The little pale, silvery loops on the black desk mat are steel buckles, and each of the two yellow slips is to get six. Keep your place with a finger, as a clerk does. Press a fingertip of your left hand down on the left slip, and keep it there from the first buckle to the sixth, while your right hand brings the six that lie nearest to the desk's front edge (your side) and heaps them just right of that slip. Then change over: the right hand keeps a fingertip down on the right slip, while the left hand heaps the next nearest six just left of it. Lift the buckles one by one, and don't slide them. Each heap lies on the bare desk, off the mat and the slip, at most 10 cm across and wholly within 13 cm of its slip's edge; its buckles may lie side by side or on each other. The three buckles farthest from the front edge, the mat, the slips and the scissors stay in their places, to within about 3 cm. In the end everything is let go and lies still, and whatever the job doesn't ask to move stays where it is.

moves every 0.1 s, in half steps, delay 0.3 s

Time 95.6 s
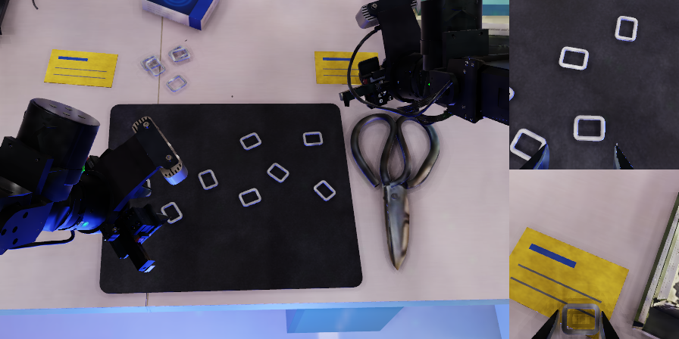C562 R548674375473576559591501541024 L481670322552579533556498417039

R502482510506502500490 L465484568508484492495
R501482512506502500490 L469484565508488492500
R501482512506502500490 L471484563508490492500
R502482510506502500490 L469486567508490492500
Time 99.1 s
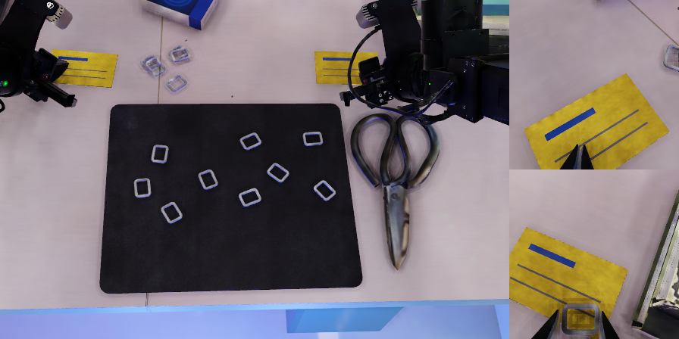C562 R549674375473576559591501541024 L446675374543568559582498443000

R500482510506502502490 L500494504
R500482510506502502490 L500496502
R499482512506502500490 L500496502
R499482512506500500490 L500496502
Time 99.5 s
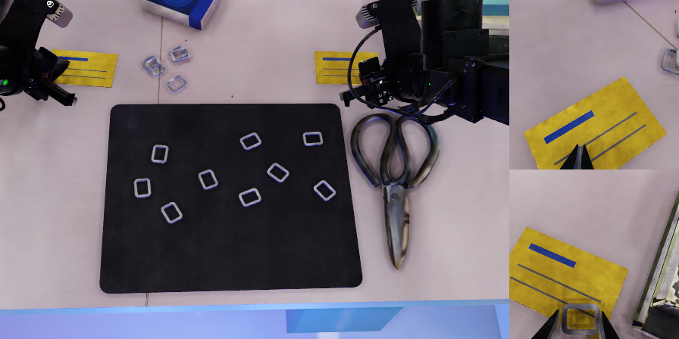C562 R548674375473576559591501541024 L447674374544567560582498442000

R500482510506500500490
R500482510506502502490 L500496502
R499482512506502502490 L500496502
R499482512506502500490
R499482512506500500490
R499482512506500500490
R500482510506502502490
R500484510506502502490
R500484510506502500490
R499482512508500500490
R501482512506500500490
R499482512506502502490 L498500502
R500482510506502502490 L496500504
R499482512506502502490 L496504504
R499482512506500500490 L498512500
R499482512506500500490 L500518498
R499482512506502502490 L502520498
R500482510506502502490 L500520496
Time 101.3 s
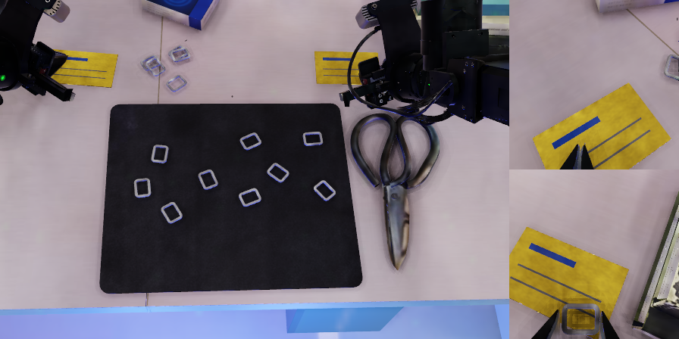C562 R548674375473576559591501541024 L446673375544566561582499442000

R500482510506500500490 L500520494
R499482512506500500490 L498522492
R500484510506502502490 L498522492
R500482510506502502490 L498522492
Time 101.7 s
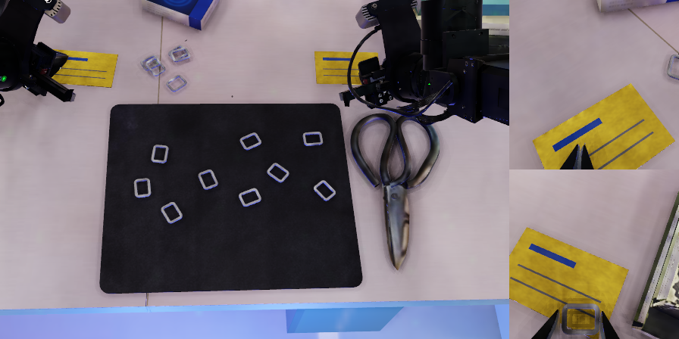C562 R548674375473576559591501541024 L446674376544566561582499442000

R499482512506502502490 L498522492
R499482512506500500490 L498522492
R499482512506500500490 L496522492
R499482512506502500490 L498522492
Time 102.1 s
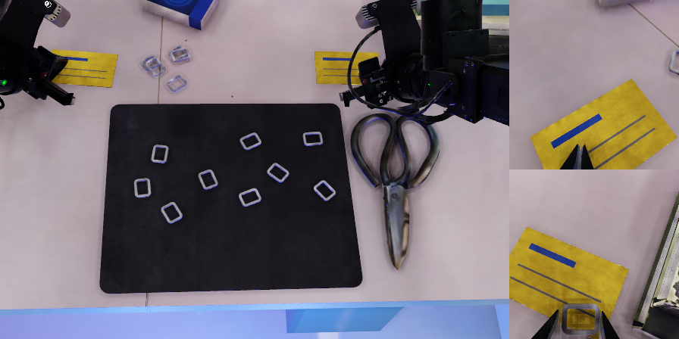C562 R548674375473576559591501541024 L446676375544566561582499442000

R500482510506502502490 L498522492
R502482510506502502490 L500522494
R499482512506500500490 L500520494
R500482510506500500490 L500522494
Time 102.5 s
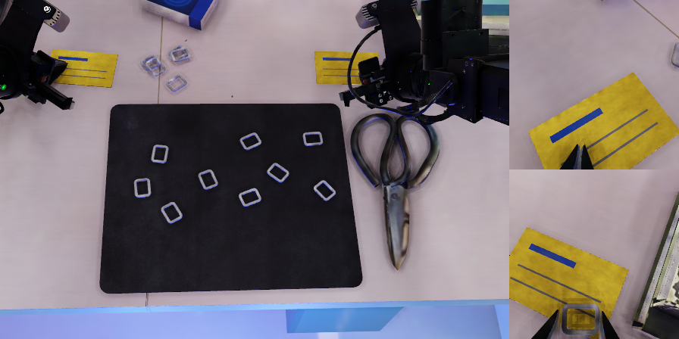C562 R548674375473576559591501541024 L445677375544566561582499442000

R500482510506502502490 L498526492
R500482510506502502490 L498526492
R499482512506502502490 L498530492
R499482512506500500490 L496530490494500502500
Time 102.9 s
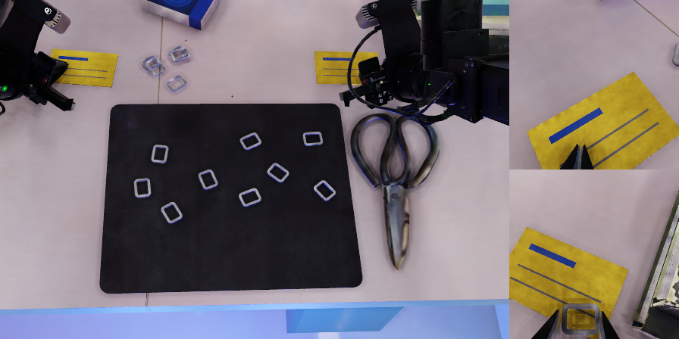C562 R548674375473576559591501541024 L446677375544565562581500442000

R499482512506500500490 L500500500500500500500
R500482510506502500490
R500484510506502502490 L500506498
R502484510506502502490 L500506498
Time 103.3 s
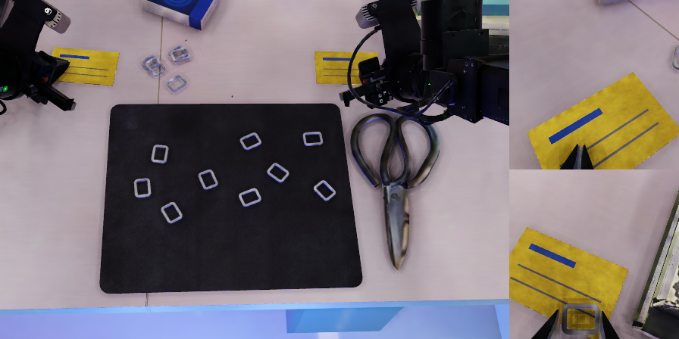C562 R548674375473576559591501541024 L446677376545564563581500441000

R499482512506500500490 L498512496
R499482512506500500490 L496518492
R499482512506502502490 L494522490
R500482510506502502490 L494524490
R499482512506502502490 L494522490
R499482512506500500490 L496522492
R500482510506500500490 L496522492
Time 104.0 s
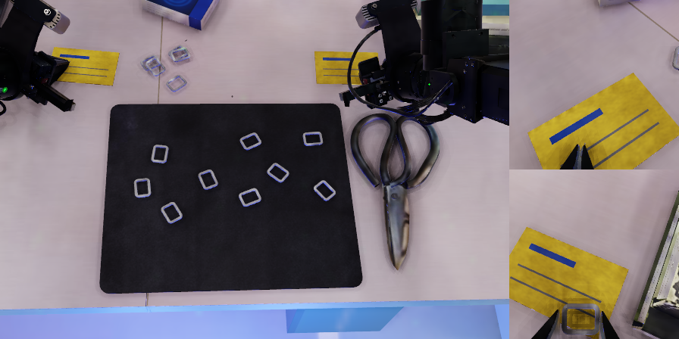C562 R548674375473576559591501541024 L446677376546562563581501441000

R499482512506502502490 L496522490
R499482512506502502490 L496522490
R499482512506500500490 L494522492
R499482512506500500490 L496522492
R500482510506502502490 L496522490
R500484510506502502490 L496522490
R500484510506502500490 L496522492
R499482512506500500490 L496522492
R501482512506500500490 L496522490
R499482512506502502490 L496522490
R500482510506502502490 L496522492
R499482512506502502490 L496522492
R499482512506500500490 L496522490
R499482512506500500490 L496522492
R500482510506502502490 L496522492
R500482510506502502490 L496522490
R499484512506502502490 L496522492
R499482512506500500490 L496522492
R499482512506500500490 L496522490
R502482510506502502490 L496522490
R500482510506502502490 L496522492
R499482512506502502490 L496522492
R499482512506500500490 L494524490
R499482512508500500490 L495526488
R500482510506502500490 L494526490
R499482512506502502490 L494526490494498502500
R500484510506502502490 L494526490494498502500
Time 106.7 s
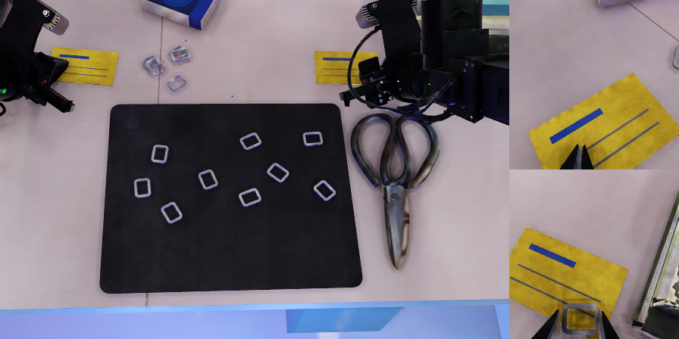C562 R548674375473576559591501541024 L446677376546562564581501441000

R500482510506500500490 L494524490494498502500
R499482512506500500490 L494524490492498502500
R500484510506502502490 L494524490492498502500
R502482510506502502490 L494526490492498502500
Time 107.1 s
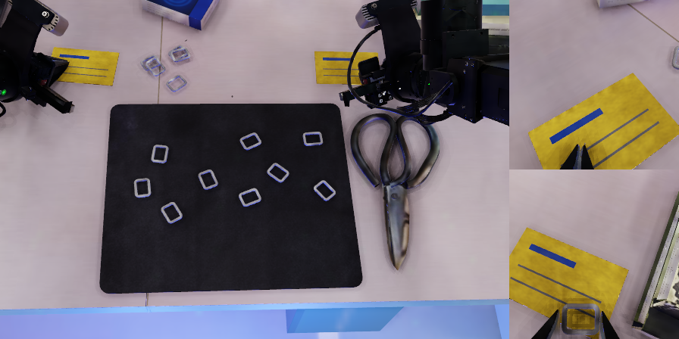C562 R548674375473576559591501541024 L446677376546561564581501441000

R501482512506502500490 L494526490492498502500
R499482512506500500490 L494524490492498502500
R499482512506500500490 L494524490492498504500
R500482510506502502490 L494526490492498504500
R500482510506502502490 L494526490492498502500
R499482512506502502490 L494526490492498502500
R499482512506500500490 L494526490492498502500
R499482512506500500490 L494524490492498502500
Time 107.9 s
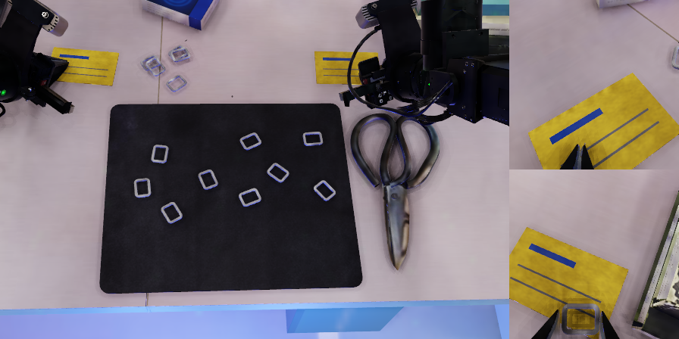C562 R548674375473576559591501541024 L446677376547561564580501440000

R500482510506502502490 L494526490492498504500
R500484510506502502490 L494526490492498504500
R499482512506500502490 L494526490492496502500
R499482512506500500490 L494526490492496502500
R499482512506502500490 L494524490492496502500
R501482512506502500490 L494526490492496502500
R501482512506502500490 L494526490492498504500
R502482510506502500490 L494524490492496502500
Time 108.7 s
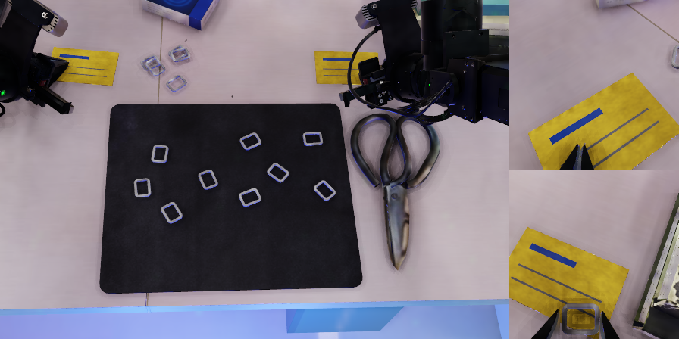C562 R549674375473576559591501541024 L446677376547561564580502440000

R502482510506502500490 L494526490490496502500
R501482512506502500490 L494526490490496502500
R499482512506502500490 L495528488492498504500
R499482512506502500490 L493530488492498504500
R501482512506502500490 L493528488490496502500
R501482512506502500490 L495528488490496502500
R501482512506502502490 L495528488490496502500
R501482512506502502490 L493528488490496502500
R501482512506502500490 L493530488490496502500
R499482512506500500490 L495528488492496502500
R500482510506500500490 L495528488492496502500
R500482510506502502490 L495528488490496502500
R499482512506502502490 L493528488490496502500
R499482512506502500490 L493528488490496502500
R500482510506500500490 L495528488490496502500
R500482510506500500490 L495528488490496502500
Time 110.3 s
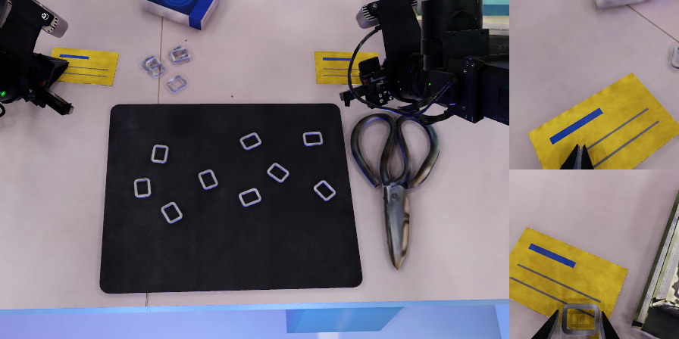C562 R548674375473576559591501541024 L446677376547560565580502440000

R500482510506502502490 L493528488490496502500
R499482512506502502490 L495528488490496504500
R499482512506502500490 L495528488490496502500
R499482512506500500490 L493528488490496502500
R500482510506500500490 L493528488490496502500
R500482510506502502490 L495528488490496502500
R500484510506502502490 L495528488490496502500
R499482512506502500490 L495528488490496504500
R499482512506500500490 L493528488490496504500
R499482512506500500490 L493530488490496502500
R499482512506502500490 L495528488490496502500
R500482510506502502490 L493528488490496502500
R500482510506502502490 L493528488490496504500
R499482512506500500490 L493530488490496502500
R499482512506500500490 L493534486490496502500
R500482510506502500490 L493532486490496502500
R500482510506502502490 L493532486490496504500
R499482512506502502490 L493532486488496503500
R499482512506502500490 L493532486488496503500
R499482512506500500490 L493532486488496501500
R500482510506500500490 L493532486488496501500
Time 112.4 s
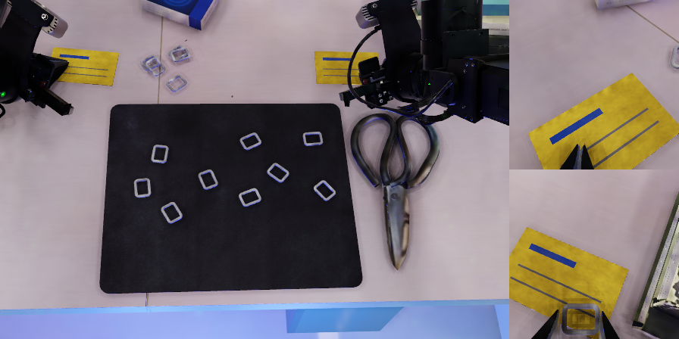C562 R548674375473576559591501541024 L445677376547560565580502440000

R502482510506502500490 L493532486488496503500
R499484512506502502490 L493532486488496503500
R499482512506502502490 L493532486488496501500
R499482512506502500490 L493532486488496501500
R499482512506500500490 L493532486488496503500
R501482512506500500490 L493532486488496503500
R500482510506502502490 L493532486488496501500
R500484510506502502490 L493532486488496501500
R502484510506502500490 L493532486488496503500
R499482512506500500490 L493532486488496503500
R499482512506500500490 L493532486488496501500
R499482512506502502490 L493532486488496501500
R499482512506502502490 L493532486488496503500
R499482512506502500490 L493532486490496504500
R499482512506500500490 L493532486488496501500
R502482510506500500490 L493532486488496501500
R500482510506502502490 L493532486488496503500
R500484510506502502490 L493532486490496504500
R499484512506502500490 L493532486488496501500
R499482512506500500490 L491534486488496501500
R501482512506502500490 L491536484488496503500
R499482512506502502490 L491536484490496504500
R499482512506502502490 L491536486488496503500
R499482512506500500490 L491534486488496503500
R499482512506500500490 L491536484488496503500
R499482512506502502490 L491536484488496503500
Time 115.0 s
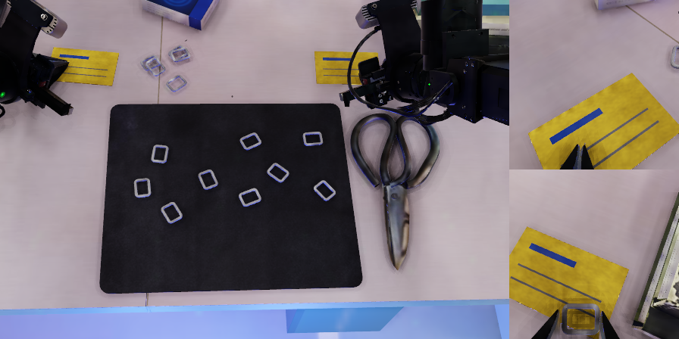C562 R548674375473576559591501541024 L445677376547560565580502440000

R502484510506502502490 L491536486488496503500
R502482510506502500490 L491536486488496503500
R499482512506500500490 L491536484488496503500
R499482512506502500490 L491536484488496503500
R500484510506502502490 L491536486488496503500
R499482512506502502490 L491536486488496503500
R499482512506500500490 L491536484488496503500
R499482512506500500490 L491534486488496503500
R499482512506502502490 L491536486488496503500
R500484510506502502490 L491536484488496503500
R500482510506502500490 L491536486488496503500
R499482512506500500490 L491536486488496503500
R501484512506500500490 L491534484488494503500
R502482510506502502490 L491536484488494503500
R500482510506502502490 L491536486488494505500
R499482512506502502490 L491536486488496505500
R499482512506500500490 L493536484488496503500
R500482510506500500490 L493534484488496503500
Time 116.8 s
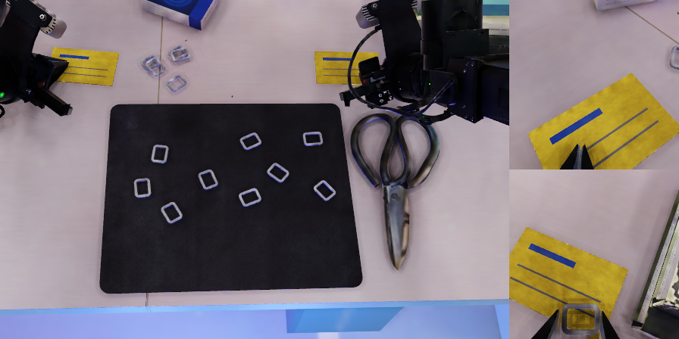C562 R549674375473576559591501541024 L445677376548559565580502440000

R500482510506502502490 L491534486488494503500
R500482510506502502490 L491536486488494503500
R500474510506500500490 L491536486488494503500
R499466512506500500490 L491534486488496505500
R474460509504498500490 L493536484488496505500
R446458507502494498490 L491536484488494503500
R426466504500494498490 L491536484488494503500
R426474504500496498490 L493536484488496503500
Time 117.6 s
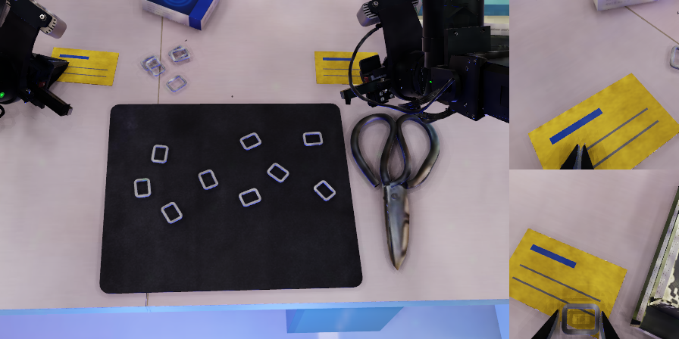C562 R547672375473576559591500542024 L445677376548559565580502440000

R432484505498498498490 L493536484486496503500
R432490505498498498490 L491534486486494503500
R430490505498498498490 L491536484486494503500
R430490505498498498490 L491536484488494503500
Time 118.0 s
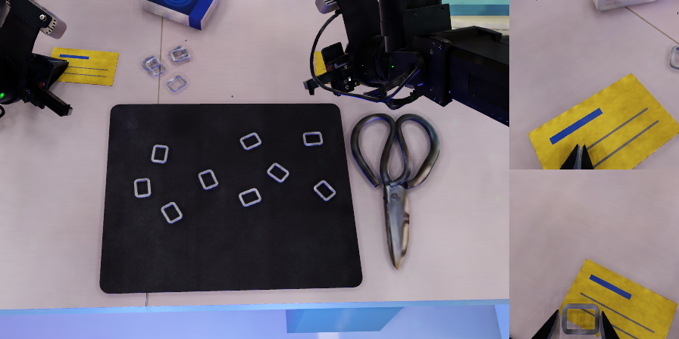C562 R532668375470578556588499548024 L445677376548559565580502440000

R430490505498498498490 L491536486488496505500
R430490505498498498490 L491536486488496505500
R432490505498498498490 L491536484486494503500
R430492503498498498490 L491536484486494503500
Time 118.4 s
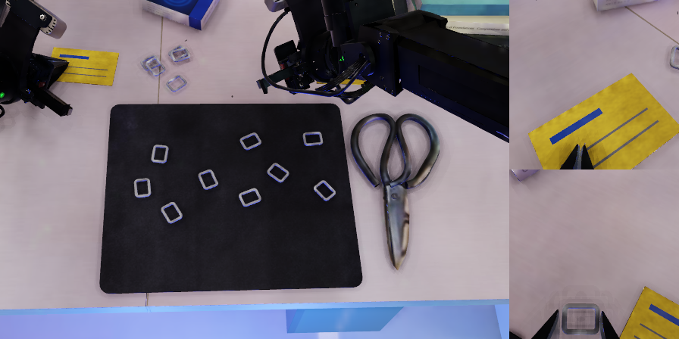C562 R516667374469580551585499552024 L445677376548559565580502440000

R428496503498498498490 L493536484488494503500
R430496503498498498490 L493536484488496503500
R434496503 L491534486488496503500
R442496505 L491534486486494503500
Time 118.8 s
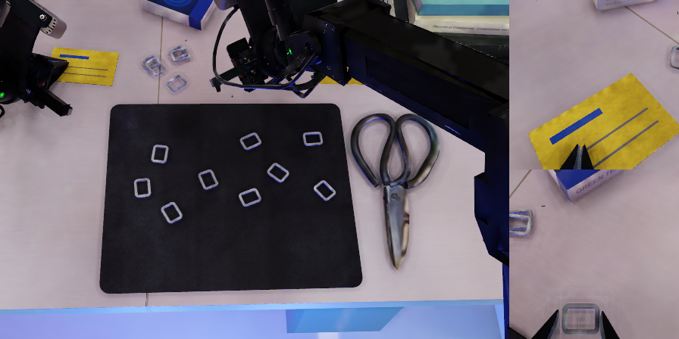C562 R502668374469582548583499556024 L445677376548559565580502440000

R450496506 L491536484486494503500
R460496506504504500490 L491536484486494503500
R472494509504504500490 L491536484488496503500
R480496509504504502490 L491536484488496505500
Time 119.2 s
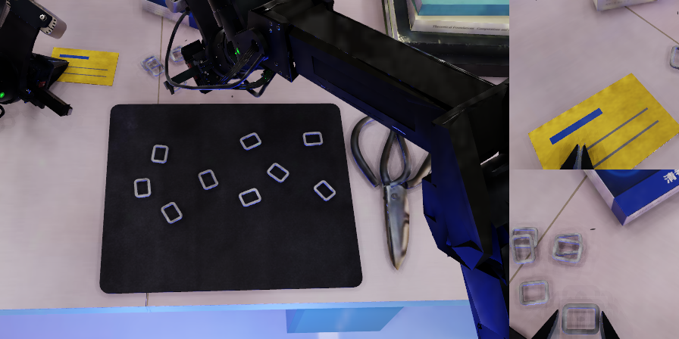C562 R491670373469583546582499557024 L445677376548559565580502440000

R484500509504504502490 L491536486488494503500
R484500509504504502490 L491536486486494503500
R484496509504504502490 L491534486488494503500
R484494509506504502490 L491536484488494503500
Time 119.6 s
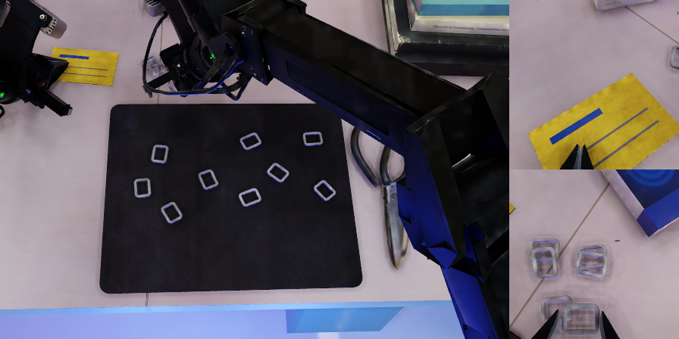C562 R487671373470583546582499556024 L445677376548559565580502440000

R486496509506504502490 L491536486488496503500
R483496511506504502490 L491534486488496503500
R487492511506504504490 L491536484486494503500
R493486512506502504490 L491536484486494503500
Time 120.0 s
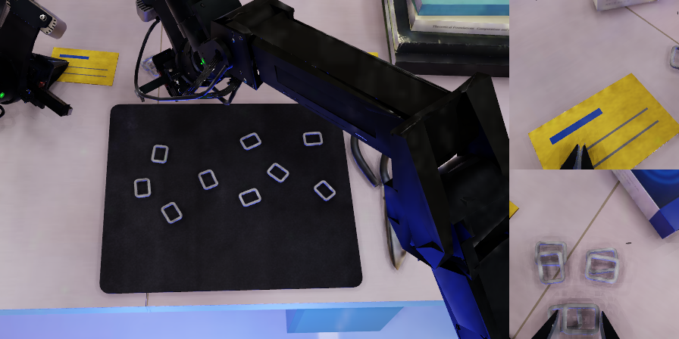C562 R485673372470584546583498556024 L445677376548559565580502440000

R495486512504502502490 L491536484486494505500
R498486510 L491536484486494505500
R498488510 L493536484486496503500
R498488510 L491536484488494503500
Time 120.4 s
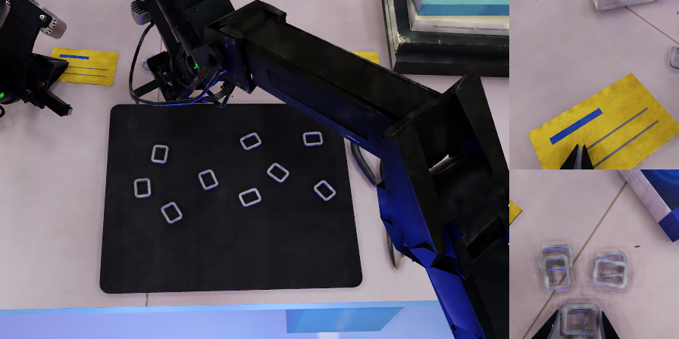C562 R484674373470583547583498556024 L445677376548559565580502440000

R498488510504502502490 L491536484488494503500
R500488510504502502490 L491534486488494503500
R500488510504502502490 L493534484486496503500
R498488510504504504490 L493536484486496503500
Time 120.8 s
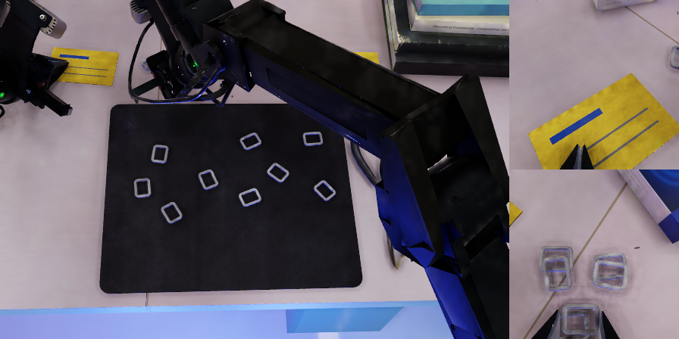C562 R484674373470583546583498556024 L445677376548559565580502440000

R498488508504504504490 L491536484486494503500
R498488508506502502490 L491536484488494503500
R498486510506502502490 L491536486488494505500
R495482512506502502490 L491536486488496505500
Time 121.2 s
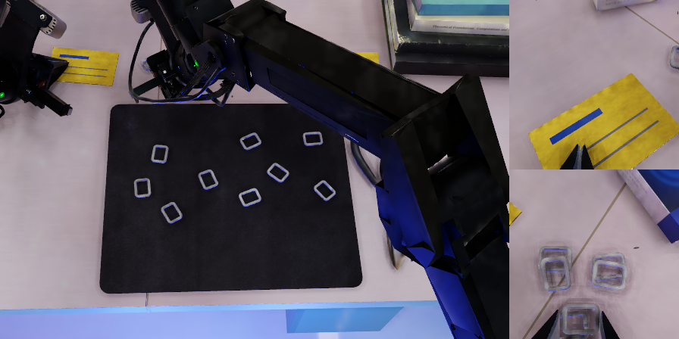C562 R484674373470583546583498556024 L445677376548559565580502440000

R495482512506502504490 L493536484486496503500
R498482510506502502490 L493536484486494503500
R496484510506502502490 L491536484486494503500
R498484510504502502490 L491536484488494503500
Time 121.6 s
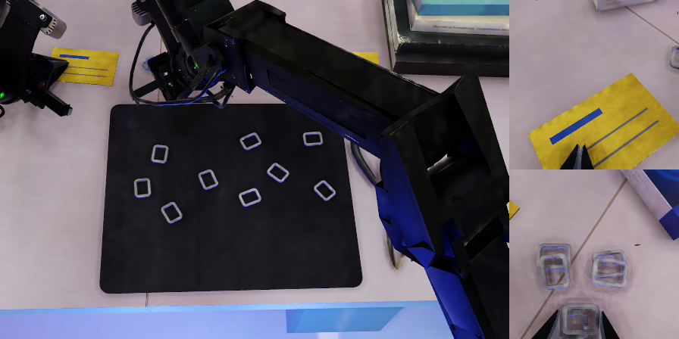C562 R484675373470583546583498556024 L445677376548559565580502440000

R498484510504502502490 L493536484488496503500
R498484510504502502490 L493536486488496503500
R498486508504502502490 L491536484486494503500
R498486510506502504490 L491536484486494503500
R498486510506502504490 L491536484486494505500
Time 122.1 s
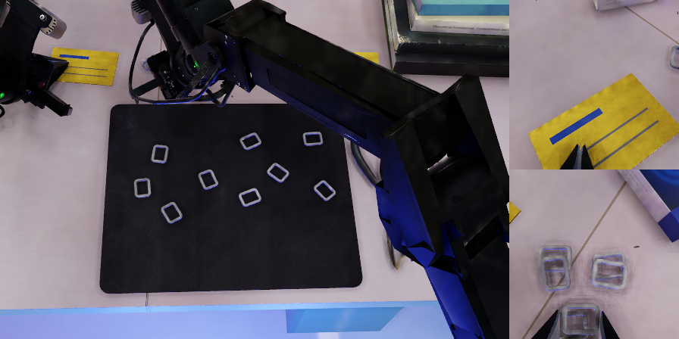C562 R484674373470583546583498556024 L445677376548559565580502440000

R498484510504502502490 L491536484486494505500
R495480512506502504490 L493536484486496503500
R496482510506502504490 L491536484488494503500
R496484510504502504490 L491536484488494503500
